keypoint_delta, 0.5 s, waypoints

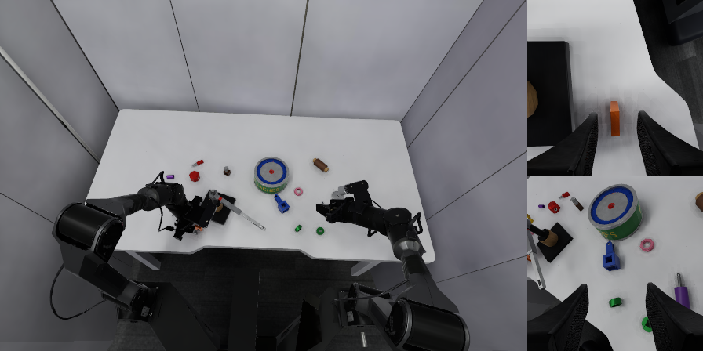R 203 766 336, -56 67 49, 82 37 43, 48. L -200 899 317, 16 99 -7, -34 -1 -94, 32. Camera 936, 2 87 49, 100 -2 0

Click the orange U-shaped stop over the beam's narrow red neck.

R501500500496499500504502503 L501501501513499529491499469
